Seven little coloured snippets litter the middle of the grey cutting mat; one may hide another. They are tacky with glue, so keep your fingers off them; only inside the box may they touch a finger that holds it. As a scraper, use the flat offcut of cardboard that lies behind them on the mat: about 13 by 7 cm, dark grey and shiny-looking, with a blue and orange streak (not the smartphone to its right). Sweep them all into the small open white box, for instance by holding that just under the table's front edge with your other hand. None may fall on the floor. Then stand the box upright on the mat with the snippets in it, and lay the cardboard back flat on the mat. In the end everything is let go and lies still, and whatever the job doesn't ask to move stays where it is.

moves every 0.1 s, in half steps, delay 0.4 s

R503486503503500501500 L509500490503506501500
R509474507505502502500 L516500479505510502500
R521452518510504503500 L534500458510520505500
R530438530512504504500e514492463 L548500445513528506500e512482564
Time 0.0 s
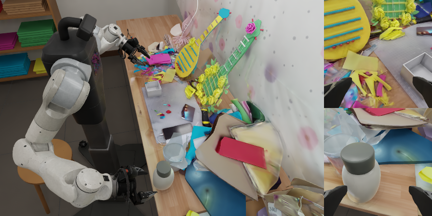C545 R491701353574557537545500411083e382680373 L479702552578558474469499405083e373680516

R545436550515504505500e526498461 L563498427516538509500e528476590
R553446566518506509500 L568502417519542512500
R565462587521506505500 L573498413520544510500
R573476597520506503500 L574500415520544510500
R568486609521504505500 L573504419520544510500
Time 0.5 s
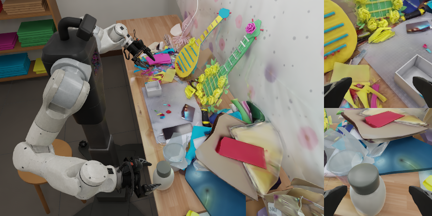C545 R496692358573556539542510410083e385680368 L487702543570563466453505412083e376678525

R561504618522506514500e526442406 L573508419520542510500
R549514640526506519500e545476442 L573516423520542510500
R541518653528506518500e560512479 L573522425520542510500e648452547
R525518661527506516500e560540519 L573530430521542512500e653470514
R512514661526504514500e551552543 L576536433523544511500
